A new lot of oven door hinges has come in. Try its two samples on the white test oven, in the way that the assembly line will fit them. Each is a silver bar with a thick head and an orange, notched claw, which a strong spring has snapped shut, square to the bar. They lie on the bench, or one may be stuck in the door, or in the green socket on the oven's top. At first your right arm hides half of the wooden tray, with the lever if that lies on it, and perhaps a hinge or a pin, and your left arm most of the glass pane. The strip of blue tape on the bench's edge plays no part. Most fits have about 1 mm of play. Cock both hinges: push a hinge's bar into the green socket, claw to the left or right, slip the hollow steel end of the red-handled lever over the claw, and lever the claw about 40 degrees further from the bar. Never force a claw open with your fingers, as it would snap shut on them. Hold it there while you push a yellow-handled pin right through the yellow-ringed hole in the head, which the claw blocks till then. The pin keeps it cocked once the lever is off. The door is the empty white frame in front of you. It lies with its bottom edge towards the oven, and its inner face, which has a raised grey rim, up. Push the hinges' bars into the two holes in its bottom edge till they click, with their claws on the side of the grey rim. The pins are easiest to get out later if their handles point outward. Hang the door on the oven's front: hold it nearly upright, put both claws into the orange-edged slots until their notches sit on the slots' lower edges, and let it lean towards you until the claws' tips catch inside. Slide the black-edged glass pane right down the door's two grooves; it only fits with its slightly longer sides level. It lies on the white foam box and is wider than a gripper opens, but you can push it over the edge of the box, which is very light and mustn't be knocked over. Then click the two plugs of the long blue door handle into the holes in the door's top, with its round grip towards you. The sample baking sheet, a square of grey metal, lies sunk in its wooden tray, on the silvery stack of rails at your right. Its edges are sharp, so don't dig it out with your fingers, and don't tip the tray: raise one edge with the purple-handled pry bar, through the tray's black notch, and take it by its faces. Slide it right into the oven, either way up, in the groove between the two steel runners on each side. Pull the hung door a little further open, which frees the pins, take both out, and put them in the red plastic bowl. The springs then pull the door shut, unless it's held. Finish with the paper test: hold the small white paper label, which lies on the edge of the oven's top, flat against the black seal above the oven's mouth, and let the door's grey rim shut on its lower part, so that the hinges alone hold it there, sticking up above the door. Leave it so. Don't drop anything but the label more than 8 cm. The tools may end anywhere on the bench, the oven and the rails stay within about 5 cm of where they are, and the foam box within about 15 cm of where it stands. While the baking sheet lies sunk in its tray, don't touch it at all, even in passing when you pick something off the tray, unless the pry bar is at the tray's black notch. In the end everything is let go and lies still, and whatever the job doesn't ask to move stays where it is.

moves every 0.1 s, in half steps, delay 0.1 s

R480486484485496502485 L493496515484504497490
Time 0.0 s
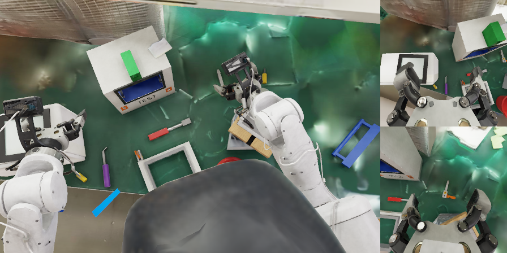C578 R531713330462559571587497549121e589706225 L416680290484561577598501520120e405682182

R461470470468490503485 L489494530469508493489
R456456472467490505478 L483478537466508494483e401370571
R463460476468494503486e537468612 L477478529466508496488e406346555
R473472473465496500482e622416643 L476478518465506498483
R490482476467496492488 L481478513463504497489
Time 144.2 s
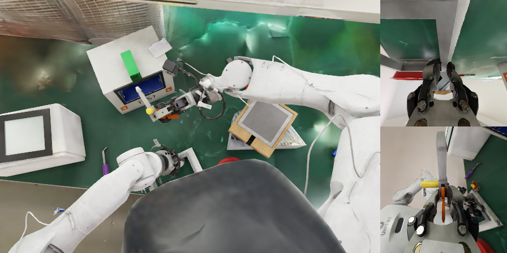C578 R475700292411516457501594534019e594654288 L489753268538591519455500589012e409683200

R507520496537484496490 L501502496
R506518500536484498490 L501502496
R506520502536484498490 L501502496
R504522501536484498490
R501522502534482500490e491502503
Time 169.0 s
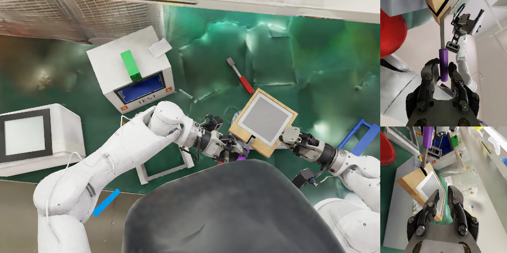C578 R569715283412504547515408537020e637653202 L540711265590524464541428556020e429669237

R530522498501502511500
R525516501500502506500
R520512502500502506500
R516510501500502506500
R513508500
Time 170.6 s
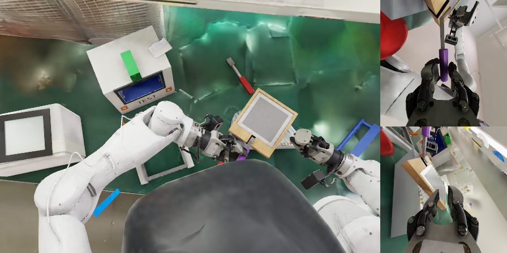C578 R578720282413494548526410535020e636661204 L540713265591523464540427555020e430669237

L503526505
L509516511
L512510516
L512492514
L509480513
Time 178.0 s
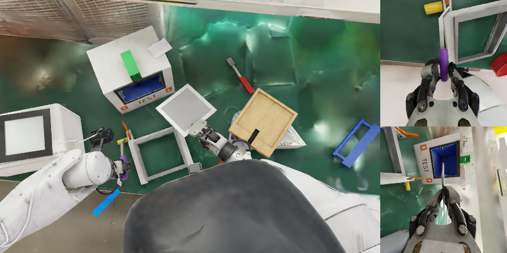C578 R498714290424516563498402522004e618690219 L444740259515598510597484518020e388640202

R456510499510504503496 L459526490509502511490
R448516501516508501496 L447534497514502515490
R434524497516508503496 L437542487516500517490
R454512499510506503496e460524523 L458530487509500511490
R458516500510506501496e463520533 L469530486504500507490
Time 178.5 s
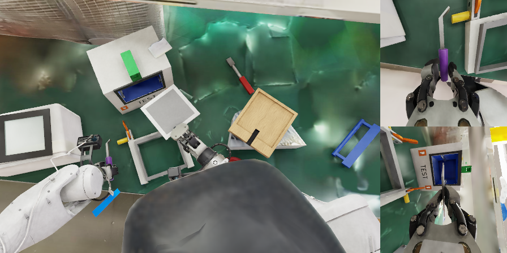C578 R485720289428509569499401512004e602701217 L431748258502597522599494516020e386641196

R452514500516504503496 L470532497508502509490
R447518495514504502496 L467536492507500511490
R459514498512506502496 L473530492504500507490
R473508500508504502496e474508538 L481520492
R487502502e495500551 L491522495501500502490
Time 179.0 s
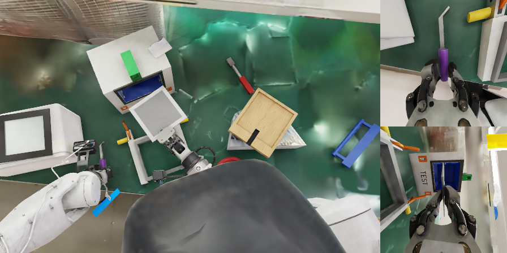C578 R475724288431501573500400502004e593705222 L424754258497596528599499515020e386643194

R495494503 L495524496
R499494502 L500524494
R501496502e505496533 L501520496
R501494504e504494543 L501518496
R497492503 L501516498
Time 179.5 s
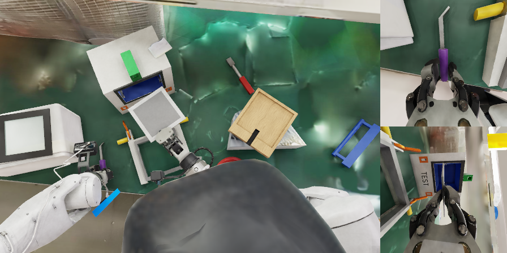C578 R474724288431500572500400500004e593704230 L424758258496596529599500515020e387645195

R499496502 L501516498
Re502494530 L501516498e502516499
Re502494536 L501512498e501514496
L501508496
L499504496
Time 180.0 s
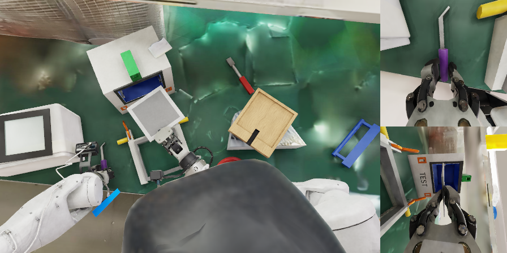C578 R474723288431500572500400500004e593704234 L424760258496596529599500515020e387647195

hold
hold
hold
hold
hold
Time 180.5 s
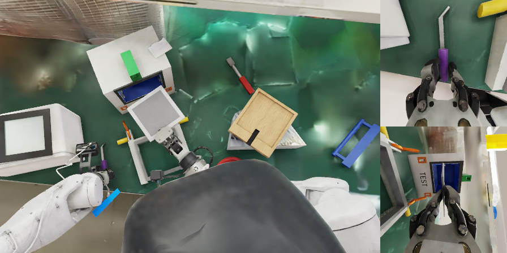C578 R474724288431500572500400500004e594704235 L424761258496596529599500515020e387648195

hold
hold
R495500509502504501496 L500500500500500500520
R488500517502508501496 L500500500500500500520
R478498518502514501496 L500500500500500500517
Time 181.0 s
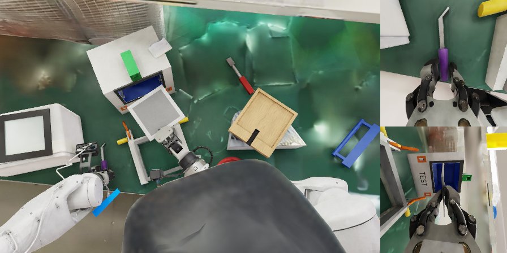C578 R474724289432499574500400499004e592704235 L424761258496596528599500515028e387647195

R475498515502520501496 L500498500
R477498508499516502496 L502478494
R486500506499510502496e470504516 L503460489
R492502506500506500496e482500524 L503456490
R492500506501504498496 L502466494
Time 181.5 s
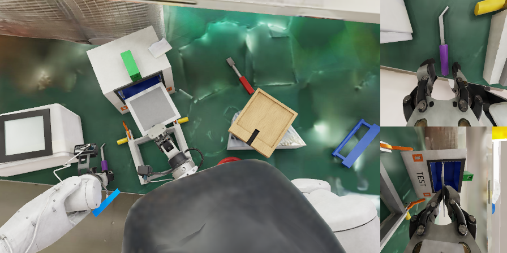C578 R469724292442498581501400499004e583707234 L424756256496596528599500515039e386645193

R494500505 L502472494
R497500503500504500496 L501480496
R494500507500506500496 L500490500
R489500509500506500496
R491500510e481500513
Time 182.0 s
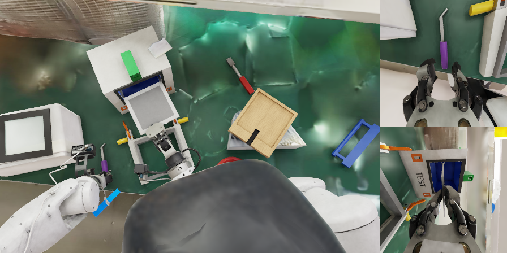C578 R468723293445499583501400499004e579707236 L424751255496596528599500515039e385642190

R491500510501504498496e483498516
R491498510501504498496
R489500509500506500496
R492500506
R495500503
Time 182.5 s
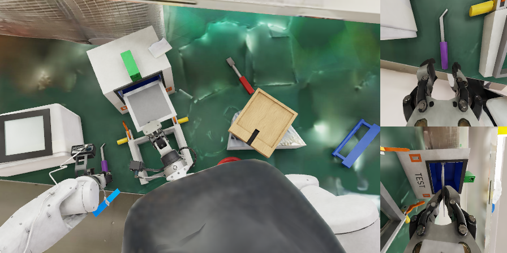C578 R466724295448499585501400499004e575707237 L424751255496596528599500515039e385642190

hold
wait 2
R492498520
R485498537
R476498558
R470498564
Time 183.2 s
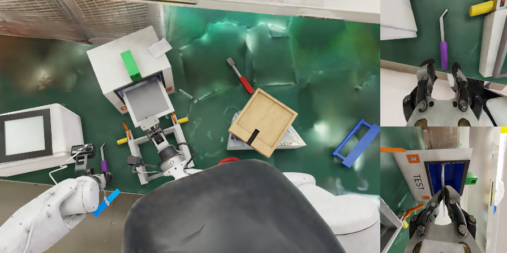C578 R463724300448499585501400499004e572707239 L424751255496596528599500515039e385642190

R480498546
R482498547
R476502551
R481498549
R483498537
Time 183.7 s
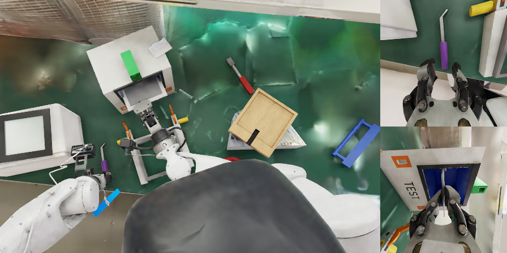C578 R457724314448499586501400499004e565705245 L424751255496596528599500515039e385642190

R484500533
R486498531
R490498526
R490498520
R494498513
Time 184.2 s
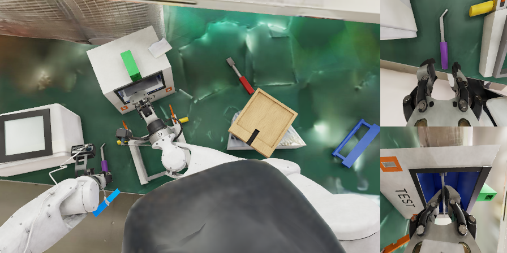C578 R454724320448499586501400499004e561703247 L424751255496596528599500515039e385642190

R495500509
R495500511
R494500513
R493498515
R492500512
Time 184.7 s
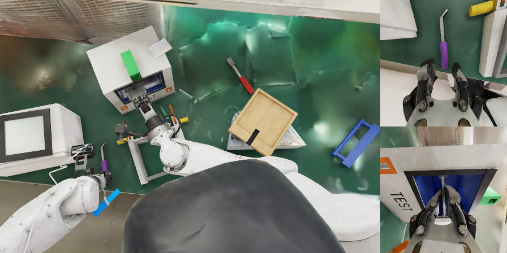C578 R453724324448499586500400499004e559703249 L424751255496596528599500515039e385642190

R496500507
hold
hold
hold
R499500502500500500514 L501494490508512507500
R499500502500500500514 L502488480519524512500
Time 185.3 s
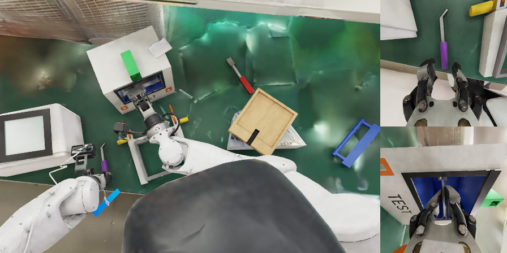C578 R453723325448499586501400499005e558702249 L424751255495595530599501513039e385642189

R501500498500500500511 L505486468521526513500
R502504492 L508486467521526513500
R516504467 L509486471520524510500
R530504442498500501500 L506490473517522507500
R529508438 L505492476513518504500
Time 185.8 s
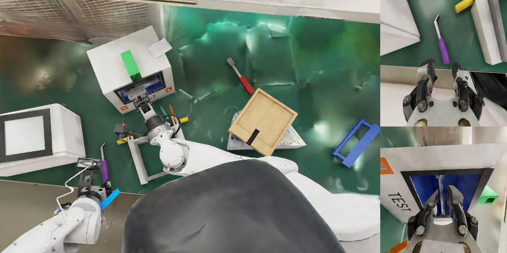C578 R454722321449498586502400498017e561703248 L425747250494587550599512491039e385640179

R537504461485496508500 L506492475515520505500
R548498481475494513500 L508488473521526506500
R558488501470494518500 L515492465522526509495
R557488507469494520500 L519494464522526511495
R559484512468494522500 L531496466521524513495
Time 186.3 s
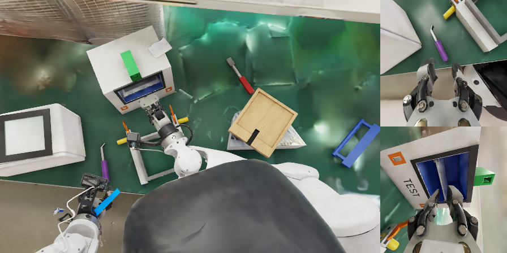C578 R465721315444507583513402517017e575705244 L428743245501575566593523472036e385638170

R557486511466494521500 L538498470522520517500
R561484514468494522500 L552500474521522519500
R561482514468494522500 L559502476519522520500e503548532
R562484515469494520500e560486480 L563506479518520522500e508562521
R561482514469494520500e557486477 L564506482518518522500
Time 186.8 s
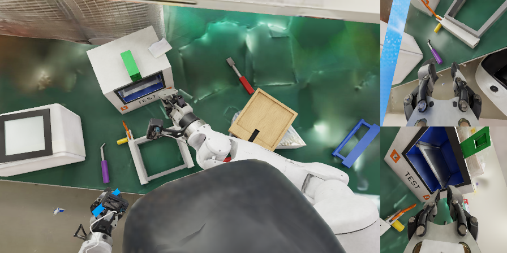C578 R478717318437519575530416546017e592702243 L438741240503559581580547463033e386645173

R562484515467494519500 L565508486518518522500
R562482515469494520500 L560512489518516524500
R562482515469494520500 L559516493516518524500
R561486512469494520500 L561514499516520524500
R561486512469496520500 L558516507515520525500e530556492
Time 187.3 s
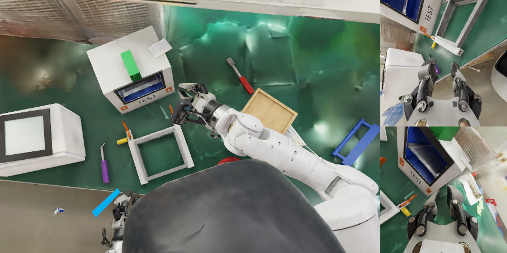C578 R493712321427526564540441570017e606696240 L453741239506544590559571461033e391661172

R561488512469494520500 L557518511515522525500e532554485
R561488512469494520500e536478484 L548524512514522523500
R562488515469496520500e530480482 L547526518514524523500
R557492513470496518500 L542526521512524522500
R548494512475496513500 L534524521509522517500
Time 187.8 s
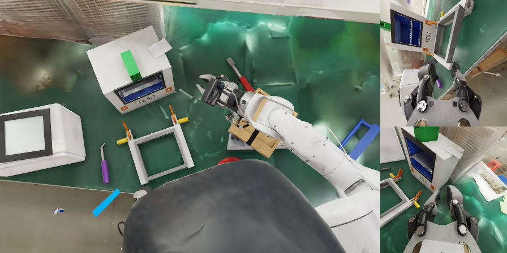C578 R508707324418528550544476586017e616690237 L468747243518533593531587462033e398673173

R540496512480498511500 L525520520509518513500e514518502
R523502507490500505500 L516510511506510508500e511512493
R520502504492498506500 L510512507504508507500
R518500501489496507500 L514512508504510507500
R521502506490500505500 L514510510504510507500
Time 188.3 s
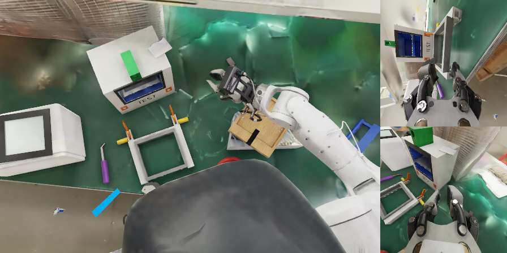C578 R514706326414526545544490589017e619687237 L472750246526530592519591464033e400677174

R516502503491500503500 L512508508503508505500
R514502502491498502500 L508508507503508505500
R516502503493498502500 L510508507503508505500
R513500504493498504500 L510508507503506505500
R514502502493498504500 L511508505503508503500e506506493
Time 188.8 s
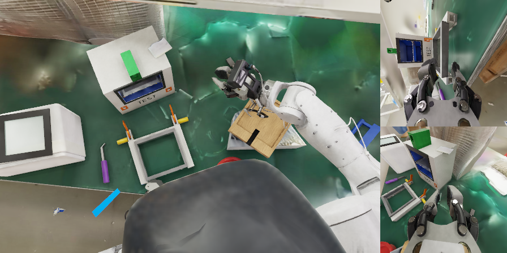C578 R517705327413526542543498590017e621686238 L475752248530529591513593466033e401678176

R510504501 L505506504e505504491
R504504501 L500504500
R501504498
R501504498
R501504498
R501504498
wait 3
L507508517499498502500
L517516534
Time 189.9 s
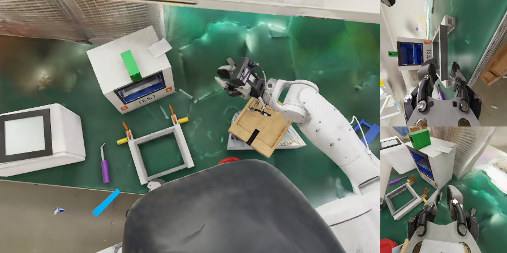C578 R518705327413526541543500590017e621685238 L476753249532529590511593466033e402679175

L520508546
L515502546
L510500543
L511500541
L505488526
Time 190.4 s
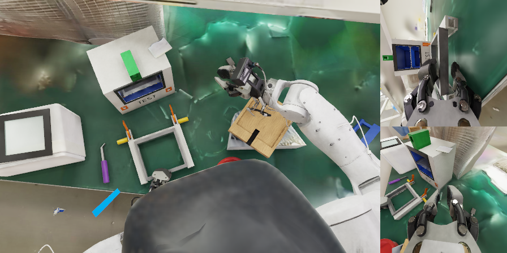C578 R519705327413526541543500590017e621685238 L479755259531530590511593466033e404682180

L502474515
L498464512501500498492
L497456516501498498492
L495452517502498499493
L494450519
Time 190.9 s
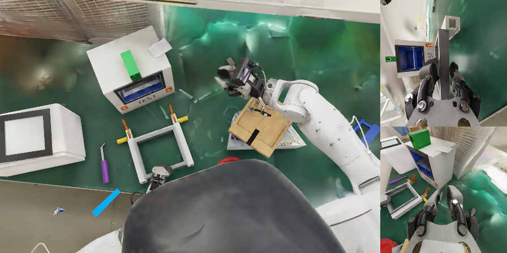C578 R519705327413526541543500590017e621685238 L479749262531530590511593465026e403680181

L494452521
L494452521
L495468515501500498476
L500484508501500498476
L501492504502500501478
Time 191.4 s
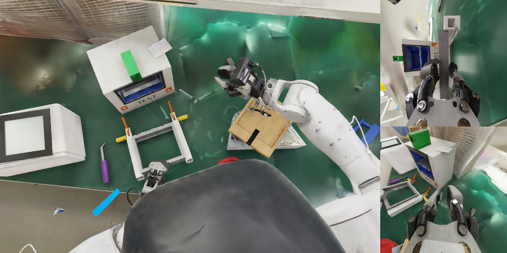C578 R519705327413526541543500590017e621685238 L478741265531530590512593465023e399676181

L501494504502500501478
L501494504502500499478
L503494505
L501494504
L501496502
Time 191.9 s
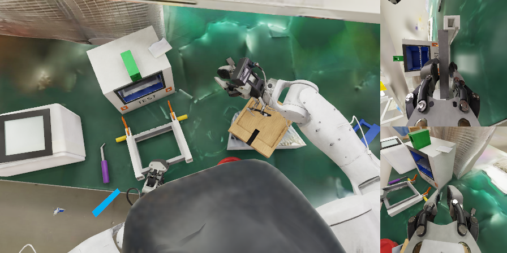C578 R519705327413526541543500590017e621685238 L478740265531530590511593466023e399676181

L501496502
L501496502
L501498502
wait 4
L500472506490500497490
L500444515481498492490
L497434524476498489490
L497438530472498488490
L495440536472498488490
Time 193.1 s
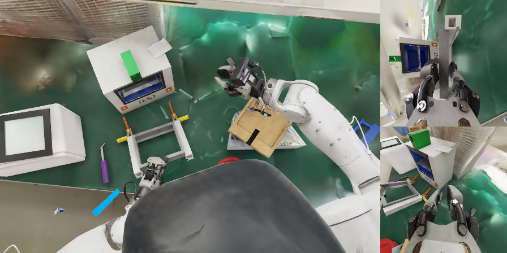C578 R519705327413526541543500590017e621685238 L477731269532544584519584449023e395669182

L497440539472498488490
L496442543472498488490
L494442548472498488490
L491442552472498488490
L490440555474498488490
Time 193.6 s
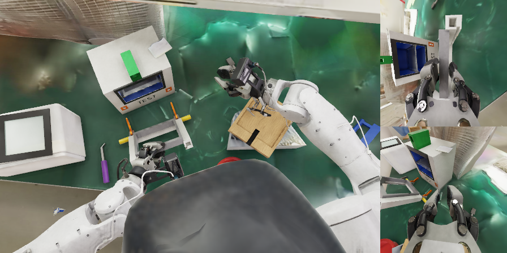C578 R519705327413526541543500590017e621685238 L476720278537563568530562427023e391662189

L488440559474498488490
L483442562472496489490
L482440568472498489490
L481440571472498488490
L479440575472498488490
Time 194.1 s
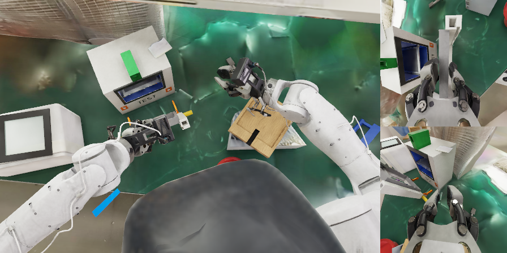C578 R519705327413526541543500590017e621685238 L474707291544575549536534413023e392658202

L481440576470498489490
L487460550485498493490e519494548
L493482525e508504515
hold
L504504495
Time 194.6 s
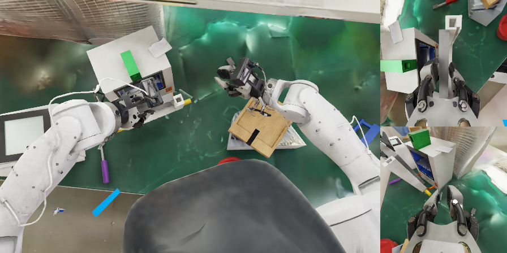C578 R519705327413526541543500590017e621685238 L471699301547578540539522411023e395656212

L501502496
L501502496
hold
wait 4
L496502505501498502490
L494502513505494506490
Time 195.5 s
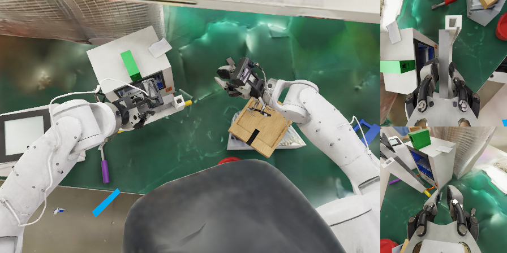C578 R519705327413526541543500590017e621685238 L471700301547579540539522411023e396656212

L493504515505496506490
L498502512
L498502512
L496500513
L498500512
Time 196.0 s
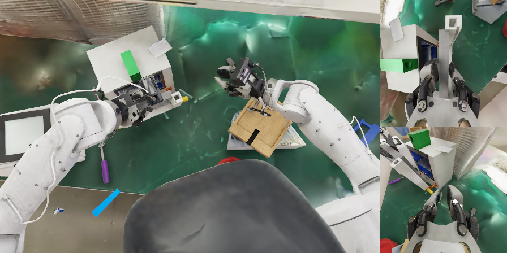C578 R519705327413526541543500590017e621685238 L470701304545579542540524412023e396656213

L497502511
L499500510
L500498506
L501498502
hold
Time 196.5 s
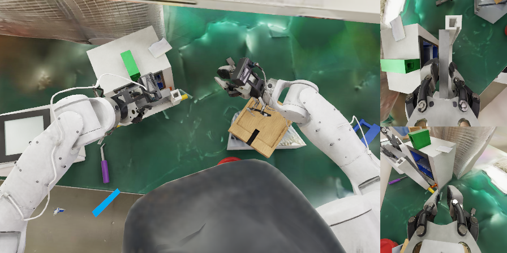C578 R519705327413526541543500590017e621685238 L469701305545579542540525412023e397656214

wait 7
L497504511
L492508520
L487510523
L488510519
L491508516
L494506513
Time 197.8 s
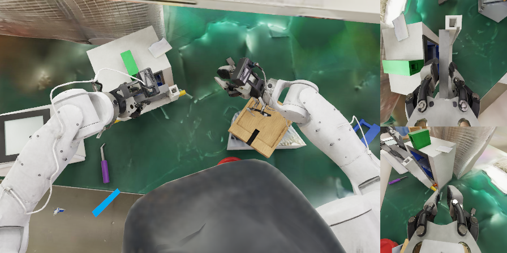C578 R519705327413526541543500590017e621685238 L467703310545579542540525412023e398657216

L495508511
L496508507
L498508501
L499508496
L502510492
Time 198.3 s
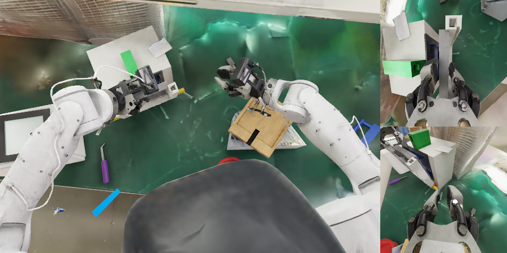C578 R519705327413526541543500590017e621685238 L467704311545579542540525412023e399657217

L500510492
L497506495
L499506496
L499506496
L499506496
L499504496
L499504498
L499504498
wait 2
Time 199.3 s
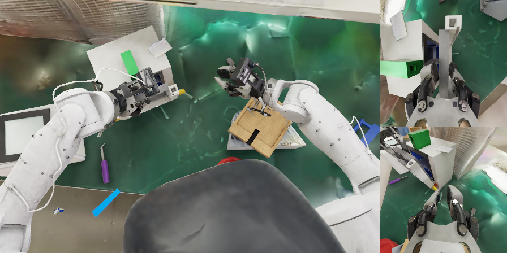C578 R519705327413526541543500590017e621685238 L467705311545579543540525412023e398658214

hold
L505510483511500505490
L512516466520500510490
L516520461522500511490
L512518466519500508490
L509516471515500507490
L505510483507500504490
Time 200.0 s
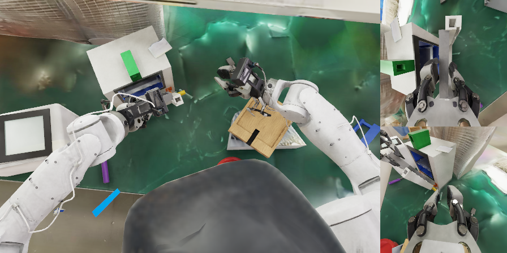C578 R519705327413526541543500590017e621685238 L470708303539573556537543418023e396661208

L504508487507500504490
L503508489509500505490
L503508489507500504490
L503506490507498504490
L503506490508498502490
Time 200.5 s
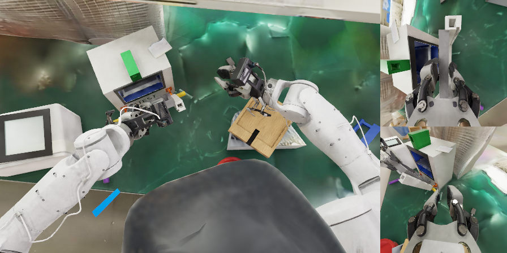C578 R519705327413526541543500590017e621685238 L472710300537571560536549420023e395662204

L503506490508500502490
L502506492507500504490
L501504496
hold
hold
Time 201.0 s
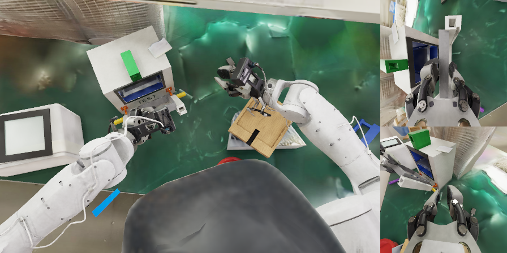C578 R519705327413526541543500590017e622684237 L472711298536569563535553423023e395663202

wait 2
R525508485505498491500 L498500499500500500514
R551516469510496480500 L498500499500500500514
R559520463511494476500 L500500500500500500513
R558520461511494478507
R562520462511494476507
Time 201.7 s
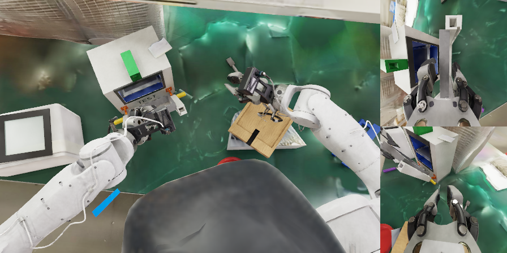C578 R528708322415534541539488591018e629677233 L472711298535569563535553423036e394663202

R557518463511494478505 L500498500
R559516463509494478505 L497478489498498499500
R562518462509492476500 L495458475498496499500
R555514469509494478500 L494452477500496500500
R554512472508496480500 L470462481494490498492
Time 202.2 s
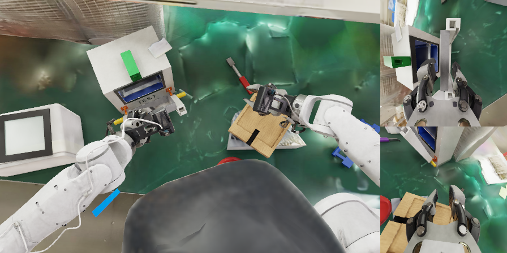C578 R544712313422548540529471591027e636667222 L472706295534570563537552423036e393660200

R556512473509494478500 L444468483489484495492
R558510474509494478500e508474461 L431468488489480497494
R557508476506492479506e510468466 L428474489489480497491
R558510474505492476506 L428480491490480497492
R557510476507494477500 L425486492490478497495
